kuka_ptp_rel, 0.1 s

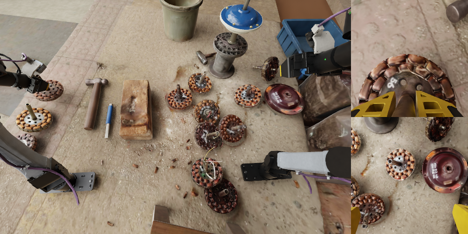R joints -12 76 97 -82 -5 -12, 275 -443 320, 48 -1 -88, 2 -100 2, 93. L joints 30 114 86 -40 26 57, 431 566 107, 51 -21 -83, -51 -86 -10, 16. Camera -82 -3 716, 45 -4 -89, -6 -100 2

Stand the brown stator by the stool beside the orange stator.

L: PTP_REL {A1 -0.03, A2 0.02, A3 0.04, A4 -0.01, A5 -0.04, A6 -0.08}
L: GRIP(0.0)
